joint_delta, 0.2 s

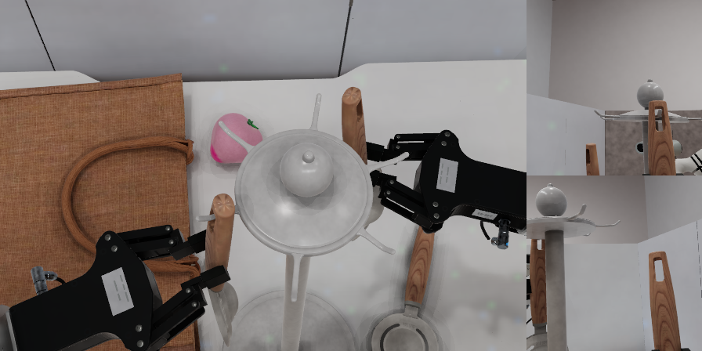R joints 33 99 -118 -38 -19 -75 56, 395 -42 264, 31 95 6, 95 -30 -1, 20. L joints -2 -92 -74 -71 -154 79 298, 292 99 330, 29 -94 17, -95 -30 0, 23. Camera 112 71 774, 48 -3 -88, -7 -100 0

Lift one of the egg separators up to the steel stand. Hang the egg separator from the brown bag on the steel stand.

R500500500500500500500480 L499502500497502498503519
